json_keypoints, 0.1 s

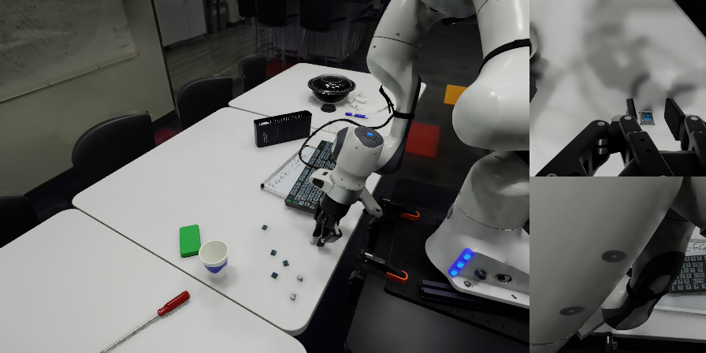R 321 -9 18, 19 16 -97, -64 77 0, 34. Camera 154 567 689, 41 -68 -60, -87 -50 -2
{"arm": {"points": [297.9, -28.3, 134.4, 338.0, -30.2, 18.1, 303.4, 11.4, 18.1]}}

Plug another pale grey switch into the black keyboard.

{"arm": {"points": [297.2, -29.0, 135.0, 336.1, -29.8, 18.6, 303.4, 9.5, 18.6]}}
